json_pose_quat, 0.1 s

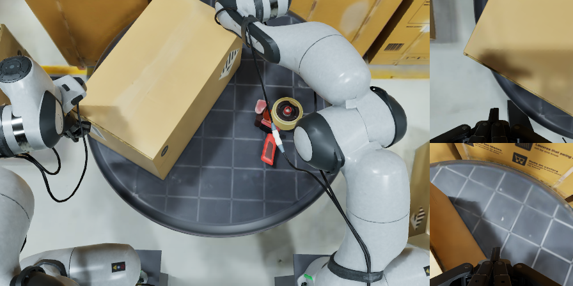R 794 -22 206, 31 12 -94, 42 -91 3, 0. L 350 410 211, 0 0 -100, 0 -100 0, 0. Camera -15 32 1179, 35 0 -94, 3 -100 1
{"right": {"position": [0.794, -0.022, 0.206], "rotation": [0.023, -0.962, -0.215, -0.167], "gripper": 0.000}, "left": {"position": [0.350, 0.410, 0.211], "rotation": [0.000, 1.000, -0.001, 0.001], "gripper": 0.000}}

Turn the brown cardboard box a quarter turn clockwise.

{"right": {"position": [0.794, -0.021, 0.207], "rotation": [0.024, -0.962, -0.217, -0.166]}, "left": {"position": [0.352, 0.410, 0.210], "rotation": [0.001, 1.000, -0.001, -0.001]}}
